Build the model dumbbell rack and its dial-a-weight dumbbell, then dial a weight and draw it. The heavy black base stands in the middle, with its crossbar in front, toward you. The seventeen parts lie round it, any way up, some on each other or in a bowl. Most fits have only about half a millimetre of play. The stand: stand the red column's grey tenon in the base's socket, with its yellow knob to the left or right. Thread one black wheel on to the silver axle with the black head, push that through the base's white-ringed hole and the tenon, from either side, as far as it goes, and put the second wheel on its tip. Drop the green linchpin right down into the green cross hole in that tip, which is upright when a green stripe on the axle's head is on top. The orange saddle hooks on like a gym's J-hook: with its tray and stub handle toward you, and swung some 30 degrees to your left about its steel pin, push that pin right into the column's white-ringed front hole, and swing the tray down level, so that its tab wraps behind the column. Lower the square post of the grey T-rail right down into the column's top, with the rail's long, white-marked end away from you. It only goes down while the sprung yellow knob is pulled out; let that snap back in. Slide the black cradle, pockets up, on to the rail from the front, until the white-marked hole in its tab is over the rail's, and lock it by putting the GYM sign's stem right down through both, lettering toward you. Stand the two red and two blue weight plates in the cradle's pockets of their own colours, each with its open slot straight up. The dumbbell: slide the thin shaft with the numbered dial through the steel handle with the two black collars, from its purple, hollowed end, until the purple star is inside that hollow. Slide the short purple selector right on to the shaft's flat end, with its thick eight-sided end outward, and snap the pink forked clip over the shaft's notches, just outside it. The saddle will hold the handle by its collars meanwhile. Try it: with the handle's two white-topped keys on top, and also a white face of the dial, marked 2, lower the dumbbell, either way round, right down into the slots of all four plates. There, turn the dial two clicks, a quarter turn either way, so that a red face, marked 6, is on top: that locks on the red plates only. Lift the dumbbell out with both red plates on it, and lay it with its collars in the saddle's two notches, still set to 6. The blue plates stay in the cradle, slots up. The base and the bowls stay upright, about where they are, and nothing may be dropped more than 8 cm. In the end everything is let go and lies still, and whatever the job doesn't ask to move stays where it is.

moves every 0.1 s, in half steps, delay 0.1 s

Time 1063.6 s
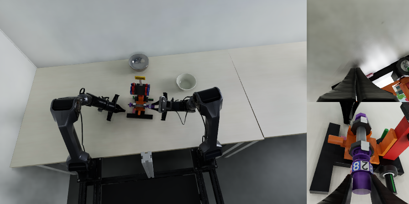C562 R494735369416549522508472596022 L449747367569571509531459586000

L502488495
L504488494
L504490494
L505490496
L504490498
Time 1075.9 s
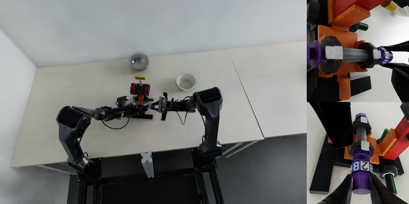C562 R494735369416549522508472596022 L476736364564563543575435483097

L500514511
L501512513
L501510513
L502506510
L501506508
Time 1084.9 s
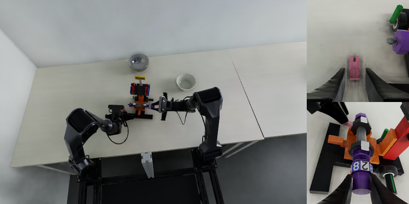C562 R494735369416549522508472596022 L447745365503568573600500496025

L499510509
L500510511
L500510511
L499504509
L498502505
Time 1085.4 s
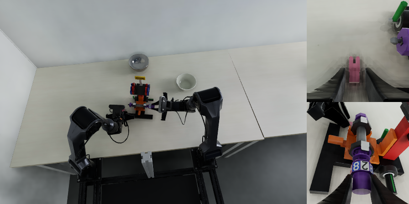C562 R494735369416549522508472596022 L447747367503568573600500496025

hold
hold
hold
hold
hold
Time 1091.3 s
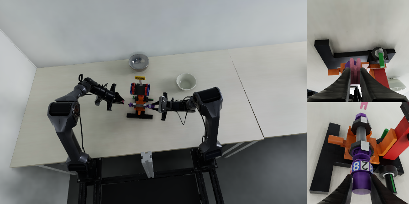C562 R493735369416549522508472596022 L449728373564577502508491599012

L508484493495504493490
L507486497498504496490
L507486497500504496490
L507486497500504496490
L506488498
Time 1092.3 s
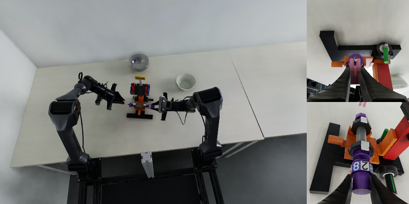C562 R493735369416549522508472596022 L450726372566575497509496600012

L501496502
hold
L509500501
L519502499
L515502500
L520506501
L518508501
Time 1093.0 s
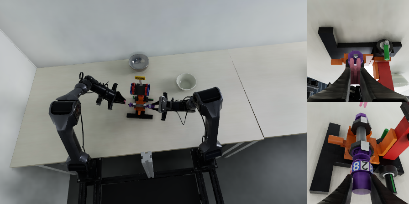C562 R493735369416549522508472596022 L452726372567574497509496599012

L516510502
L516510502
L515512500
L515514500
L517514499
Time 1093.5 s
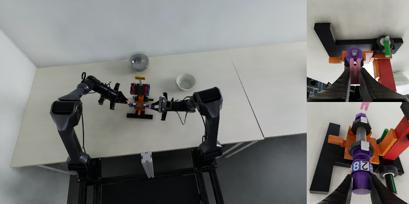C562 R493735369416549522508472596022 L455726372567574497510494599012

L512514497
L506514498
L501514497
L501514497
L501514497
L501514497
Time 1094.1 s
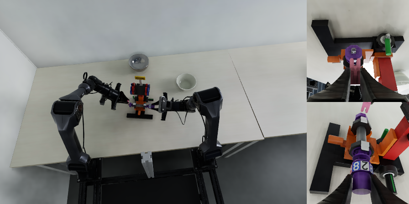C562 R493735369416549522508472596022 L457726372567574498510494599012

L502510499
L500508500
L500506500
L499504498
hold
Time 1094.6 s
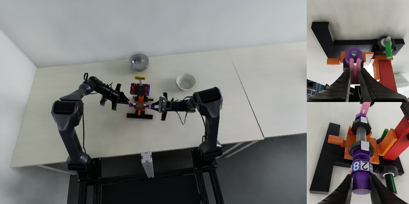C562 R493735369416549522508472596022 L457727372567575498509495600012

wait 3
L502504499
L504508498
L504510498
L502510499
L501510502
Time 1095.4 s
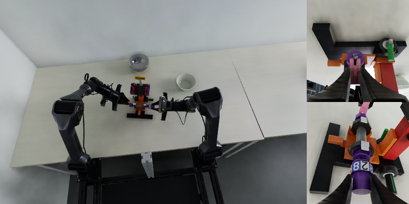C562 R493735369416549522508472596022 L457729372566575498508496600012

L499510503
L499506503
hold
hold
hold
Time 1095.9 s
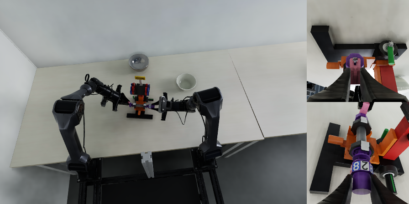C562 R493735369416549522508472596022 L457730372566575498508496600012

L498506501
L496510502
L496514502
L496516500
L496510500
L496506502
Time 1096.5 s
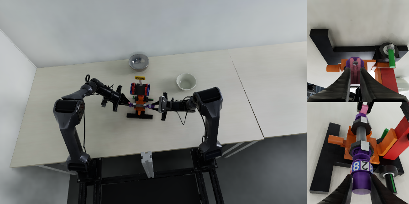C562 R494735369416549522508472596022 L457731372567574498509495600012

L496506502
L496506500
L496506500
L496506502
L496506502
L496506500
L500502500
L504498498500502500490
L502498499500502500514
L502498499500502500509
L502498499500500500506
L502492499
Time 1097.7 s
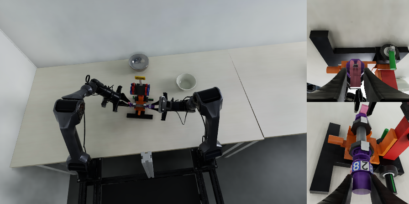C562 R493735369416549522508472596022 L457732372567574497508496600021

L502490499
L504490498
L504490498
L502490499
R501500502500500500514 L491472499
R500500500500500500512 L483456501
R500500500500500500510 L474446500
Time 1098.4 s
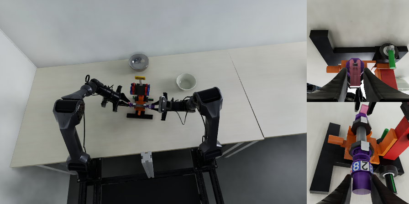C562 R493735369416549522508472596033 L457730371567574498509495599021

L470442500
R513486495 L479460491506512510500
R526470489 L491480482514524518500
R534460484 L497496477519534525500
R541458479 L501502476520538527500
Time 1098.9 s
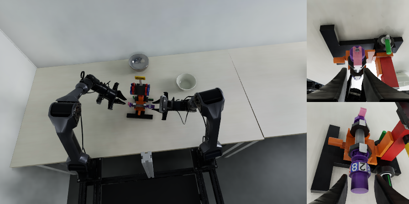C562 R495732368415549522508471595033 L453724370562578496516492598021

R533456497513498501500 L501502480522540528500
R526452515529496503500 L498502486525538529500
R522448528541494505500 L496500491527538528500
R521444530547494504500 L497500493527538528500
R524442531549494504500 L496502491524540527500
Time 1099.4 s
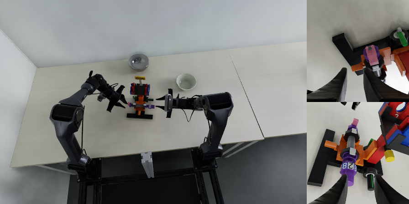C562 R501723370414543527507458590033 L454724365546589492544485588021

R524442531551496503500 L496504491524540527500
R524442533551496503500 L496504491523542525500
R525440535553498502500 L497504493523542525500
R527438534552500500500 L498502494523542525500
R529436534552500500500 L498502494521540526500
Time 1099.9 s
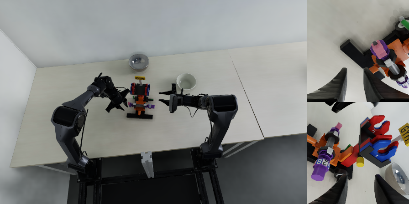C562 R505713375412532535504431572033 L454724361528596494571484569021

R521454524537502500500 L498502494521542526500
R513472516522502500500 L498502496521542524500
R508486510509502501500 L501502497521542524500
R506490508 L502502499521542524500
R505492507 L503500501521544524500
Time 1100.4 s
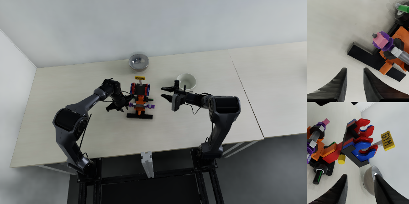C562 R507707378412525540503419559033 L454725359511599500590490543021

R505492507 L501500502521544524500
R504492505 L503500503521544524500
R502494506 L504500505518544523500
R501496502 L507500506518544523500
L507498506518544523500
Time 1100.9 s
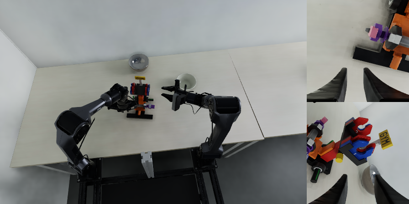C562 R508706378412525541504418557033 L455726357496599510599503513021

L507498506518546523500
L507498508518546523500
L510500509518546523500
L513500510516546524500
L513500510516546524500
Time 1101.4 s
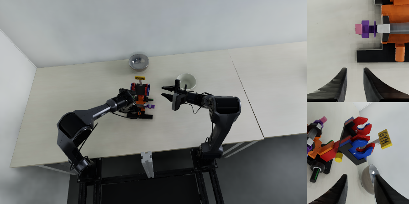C562 R508706379412525541504418557033 L456726357485596522597519483021

L513500512515546522500
L515502511515546522500
L518502512514546524500
L520502511514546524500
L520504511514546524500
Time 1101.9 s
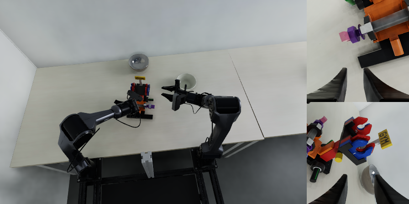C562 R508706379412525541504418557033 L459726358479590538581538455021

L522510511512546525500
L522510512511546526500
L524510512511546526500
L525510514511546528500
L527512513511546528500
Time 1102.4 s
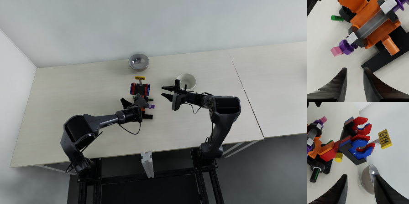C562 R508706379412525541504418557033 L462726359478584550559552438021

L529512514511546528500
L532512515511546526500
L534512514511546526500
L537512515510544524500
L534512514509540522500
